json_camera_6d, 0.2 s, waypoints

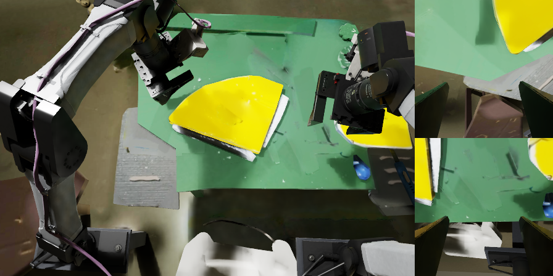R 270 -31 640, -5 7 100, 98 21 4, 86. L -121 -127 713, 21 30 93, 44 82 -36, 86. Camera 739, -4 -28 -96
{"right": {"position": [0.270, -0.031, 0.640], "rotation": [0.202, -0.976, 0.079, 0.978, 0.205, 0.037], "gripper": 0.086}, "left": {"position": [-0.121, -0.127, 0.713], "rotation": [0.873, -0.486, -0.042, 0.440, 0.822, -0.362], "gripper": 0.086}}

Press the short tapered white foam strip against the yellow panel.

{"right": {"position": [0.271, -0.031, 0.636], "rotation": [0.192, -0.979, 0.073, 0.980, 0.195, 0.046], "gripper": 0.087}, "left": {"position": [-0.132, -0.138, 0.681], "rotation": [0.868, -0.489, -0.084, 0.444, 0.842, -0.307], "gripper": 0.087}}
